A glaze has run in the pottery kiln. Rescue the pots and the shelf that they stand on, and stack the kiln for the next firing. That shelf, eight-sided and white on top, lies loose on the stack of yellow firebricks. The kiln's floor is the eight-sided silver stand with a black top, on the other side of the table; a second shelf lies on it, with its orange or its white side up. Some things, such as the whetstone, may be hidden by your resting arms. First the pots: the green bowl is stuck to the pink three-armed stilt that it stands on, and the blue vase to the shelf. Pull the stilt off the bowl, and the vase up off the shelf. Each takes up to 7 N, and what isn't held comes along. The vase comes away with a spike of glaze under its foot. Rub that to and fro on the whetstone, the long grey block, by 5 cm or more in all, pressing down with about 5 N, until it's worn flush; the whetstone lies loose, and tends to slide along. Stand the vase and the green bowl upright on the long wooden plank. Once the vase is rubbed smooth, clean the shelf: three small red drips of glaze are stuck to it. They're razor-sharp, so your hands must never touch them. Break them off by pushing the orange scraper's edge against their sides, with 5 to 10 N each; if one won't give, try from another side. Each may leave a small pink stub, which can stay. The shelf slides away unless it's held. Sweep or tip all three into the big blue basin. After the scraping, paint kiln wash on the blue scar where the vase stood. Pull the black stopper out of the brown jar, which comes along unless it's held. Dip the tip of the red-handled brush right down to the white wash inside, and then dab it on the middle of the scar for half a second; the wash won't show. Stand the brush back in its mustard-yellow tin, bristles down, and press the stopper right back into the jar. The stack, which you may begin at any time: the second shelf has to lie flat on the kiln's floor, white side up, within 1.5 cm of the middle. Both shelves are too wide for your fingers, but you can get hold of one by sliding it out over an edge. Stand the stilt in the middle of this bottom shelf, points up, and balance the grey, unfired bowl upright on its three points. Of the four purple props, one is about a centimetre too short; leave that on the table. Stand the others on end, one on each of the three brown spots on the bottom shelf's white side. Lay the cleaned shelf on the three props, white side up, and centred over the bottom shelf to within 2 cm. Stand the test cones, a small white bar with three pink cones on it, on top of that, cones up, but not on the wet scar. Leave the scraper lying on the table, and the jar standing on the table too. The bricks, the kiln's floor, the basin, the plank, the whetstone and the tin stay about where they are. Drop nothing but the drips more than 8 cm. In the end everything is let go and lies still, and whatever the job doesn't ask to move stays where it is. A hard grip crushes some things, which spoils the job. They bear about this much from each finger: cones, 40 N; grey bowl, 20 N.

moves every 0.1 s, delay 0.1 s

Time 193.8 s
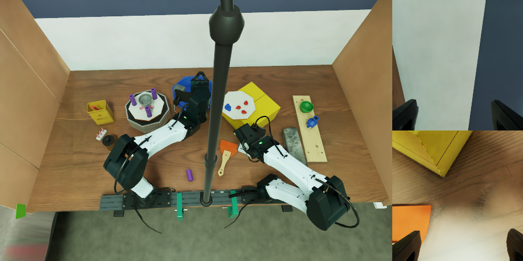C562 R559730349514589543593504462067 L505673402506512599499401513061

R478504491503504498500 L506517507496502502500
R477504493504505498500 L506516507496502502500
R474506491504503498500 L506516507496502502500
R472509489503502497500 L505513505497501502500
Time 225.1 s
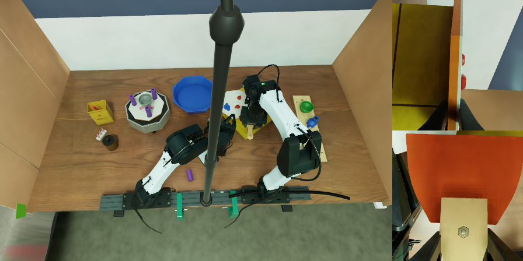C562 R558710366498600498598501480032 L543720388538500592499400501008

L501509494498503502493
R501502500 L501509494498503501493
R501503503 L501509494498503501493
R502503505 L501509494498503501493
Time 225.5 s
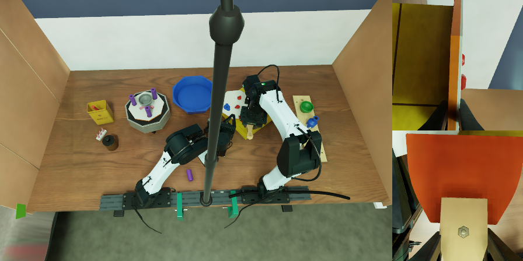C562 R558710367498600499598502480032 L543721388538500592499400500008

R503504507 L501509494498503501493
R503505509 L501509494498503501493
R502505511 L501509494498503502493
R502504512 L501509494498503501493
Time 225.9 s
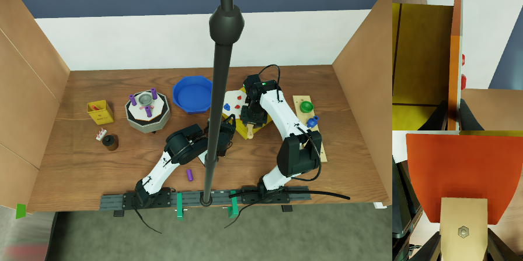C562 R559710368498600500598502479032 L543721388538500592499400500008

R502504513 L501509494498503501493
R503504513 L501509494498503501493
R503504512 L501509494498503501493
R502505512 L501509494498503501493
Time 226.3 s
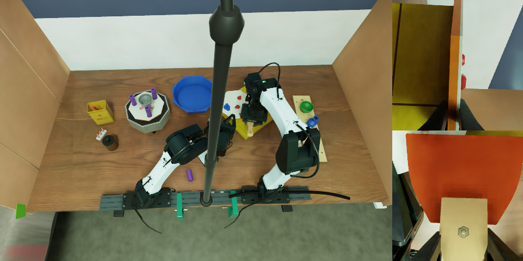C562 R559710371498600500598502479032 L543721388538500592499400500008

R502505512 L501509494498503501493
R502505513 L501509494498503501493
R503505515 L501509494498503501493
R503506517 L501509494498503502493
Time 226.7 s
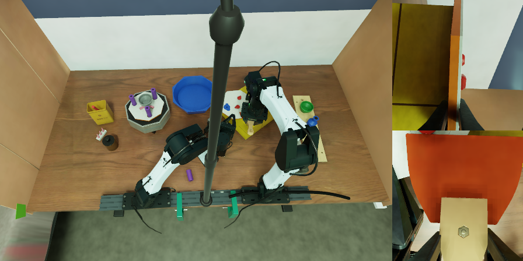C562 R560710372498600499598502479032 L543721388538500592499400500008

R503506518 L501509494498503502493
R503507520 L501509494498503501493
R503507521 L501509494498503501493
R503507522 L501509494498503501493
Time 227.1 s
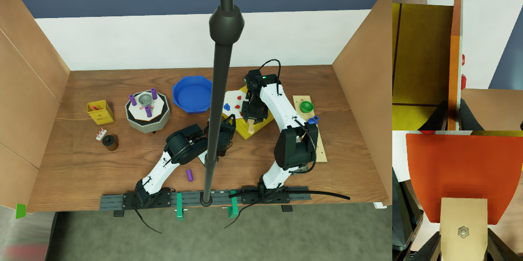C562 R560710374498600499598502480032 L543721388538500592499400500008

R504507517 L501509494498503502493
R504507519 L501509494498503501493
R504507518 L501509494498503501493
R504508518 L501509494498503501493
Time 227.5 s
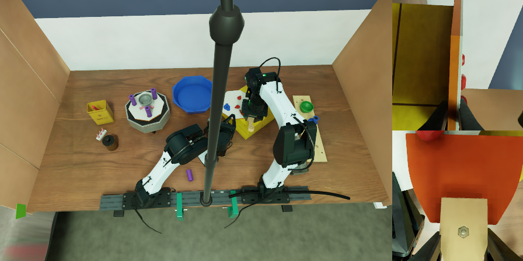C562 R560710375498600497598502481032 L543721388538500592499400500008

R503508517 L501509494498503501493
R503508517 L501509494498503501493
R503508517 L501509494498503501493
R503508517 L501509495498503501493
R503508517 L501510494498503502493
R503508517 L501509494498503501493
R503508517 L501509494498503501493
R503508517 L501509494498503501493
R503508517 L501509494498503501493
R503508517 L501509494498503501493
R503508517 L501509494498503501493
R504508519 L501509494498503501493
R504508521 L501509494498503501493
R504508522 L501509494498503501493
R505509523 L501509494498503501493
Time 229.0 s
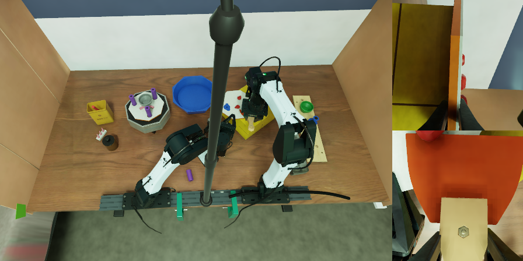C562 R561710378498600499598502480032 L543721388538500592499400500008

R504507514 L501509494498503502493
R501506507 L501509494498503502493
R501506506 L501509494498503502493
R501506506 L501509495498503501493
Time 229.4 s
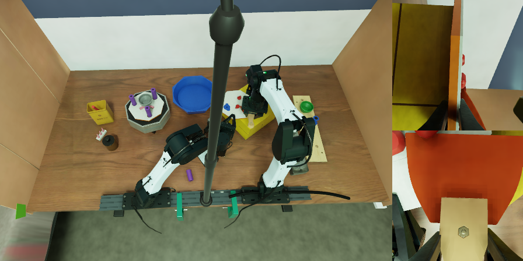C562 R561711380498600500598502479032 L543721388538500592499400501008

R501506506 L501509494498503502493
R500506503 L501509494498503502493
R500506501 L501509494498503502493
R499505500 L501509494498503501493
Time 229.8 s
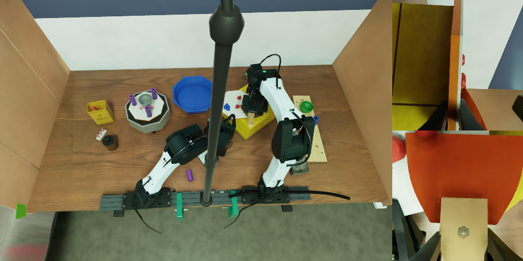C562 R562711381498600500598502479032 L543721388538500592499400501008

R499505500 L501509494498503501493
R499505499 L501509494498503502493
R499505499 L501509494498503502493
R499505498 L501509494498503502493
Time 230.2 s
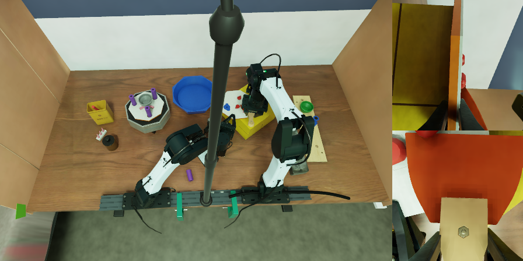C562 R562711382498600500598502480032 L543721388538500592499400501008

R499505498 L501509494498503501493
R499505498 L501509494498503501493
R499505498 L501509495498503502493
R499505498 L501509494498503502493
R498502499 L501509494498503501493
R497499501499499501490 L501509494498503501493
R498494500 L501509495498503502493
R498489498 L501509494498503502493
R498490498 L501509494498503502493
R497490499 L501509494498503502493
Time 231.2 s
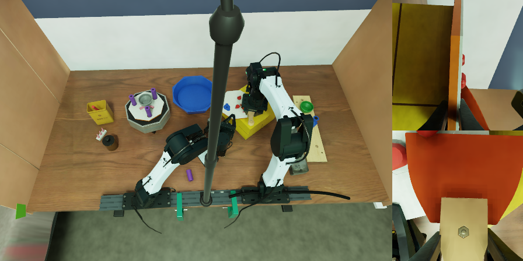C562 R562711383499600499598501480032 L543721388538500592499400501008

R498491498 L501509494498503502493
R497491498 L501509495498503502493
R496480495 L501509494498503502493
R495469492 L501509494498503502493
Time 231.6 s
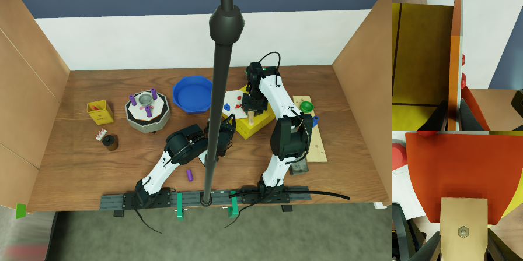C562 R562710381499600497598500480032 L543721388538500592499400501008

R494472495504499501490 L501509495498503502493
R493480497505498502490 L501509494498503502493
R492487490503493502490 L501509494498503502493
R490488485503489501490 L501509494498503502493
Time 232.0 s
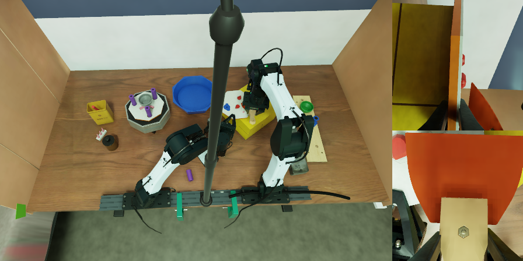C562 R562706381499600497598500481032 L543721388538500592499400501008

R489488481502487501490 L501509494498503502493
R490489482502490501490 L501509494498503502493
R492491484502490502490 L501509494498503502493
R492494485502490502490 L501509494498503502493
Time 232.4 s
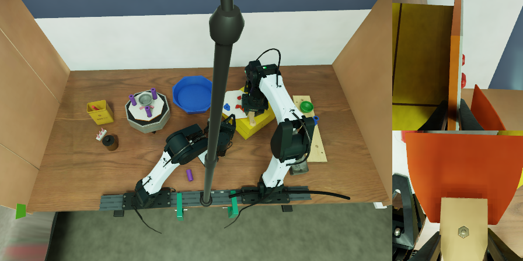C562 R560706378499600496600500491032 L543721388538500592499400501008

R491495485502490502490 L501509494498503502493
R491495485503489502490 L501509495498503502493
R491495487503489502490 L501509495498503502493
R492494489503491502490 L501509494498503502493
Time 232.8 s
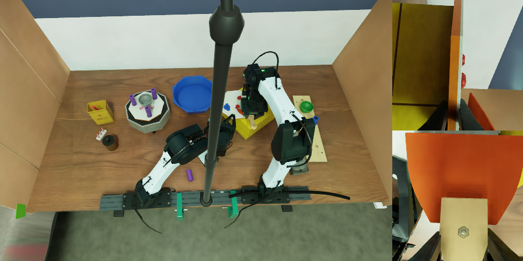C562 R559707375500600494600500500032 L543721388538500592499400501008

R492492491504494502490 L501509494498503502493
R493491493504496502490 L501509495498503502493
R494490493504497502490 L501509494498503502493
R495491493504498502490 L501509494498503502493
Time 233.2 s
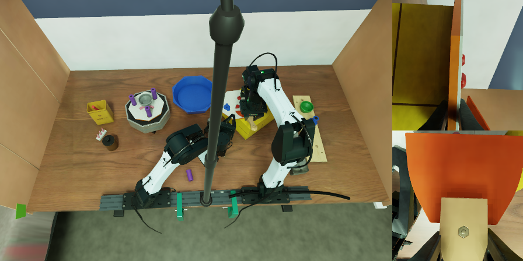C562 R559708374500600494600500504032 L543721388538500592499400501008

R494490493504498502490 L501509495498503502493
R495492495503499502490 L501509495498503502493
R497496498 L501509494498503502493
L501509494498503502493
